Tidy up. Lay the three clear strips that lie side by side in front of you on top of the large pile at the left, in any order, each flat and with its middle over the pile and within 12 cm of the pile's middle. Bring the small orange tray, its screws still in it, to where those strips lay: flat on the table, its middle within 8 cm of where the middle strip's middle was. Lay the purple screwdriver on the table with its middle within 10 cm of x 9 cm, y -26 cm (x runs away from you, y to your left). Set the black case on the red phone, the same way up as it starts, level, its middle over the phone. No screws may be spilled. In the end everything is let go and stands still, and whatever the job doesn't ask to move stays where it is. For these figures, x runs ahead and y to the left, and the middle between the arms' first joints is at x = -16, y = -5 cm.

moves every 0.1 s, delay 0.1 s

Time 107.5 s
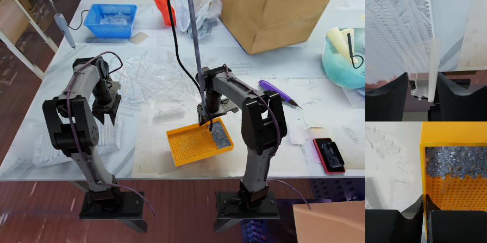C557 R522690369502600493528493404002 L424678364498600500600502496039

R463487505504507504498 L468491494503483500490
R462499506503508504498 L470497497503482501490
R463507509503509504498 L473503500503481501490
R469508509503508504498 L479505502502483501490
R479509509502506503498 L486513502501488500490
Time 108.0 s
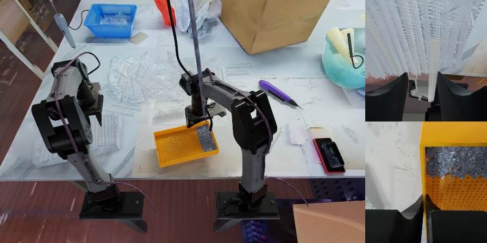C557 R509696369502600495522495403002 L413678363497600502598503517039

R487508509502504504498 L492517503500492500490
R491509508501503503498 L495518502499495500490
R494509505500502503498 L496516500499495499490
R495508502 L496513500499496499490
R495506501 L496509499500496500490
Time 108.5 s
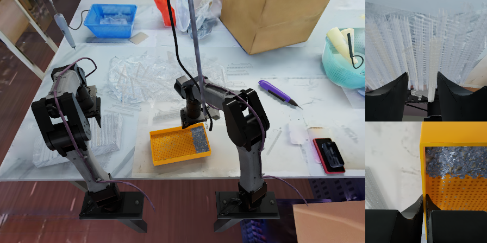C557 R506702372502600496519496402002 L411686364497600501598503522039

R495503501 L497508500500496500490
R495502501 L497507499500496500490
R495502500 L497507499500496500490
R495503501 L496508499500496500490
R496502500 L497506499499497499490
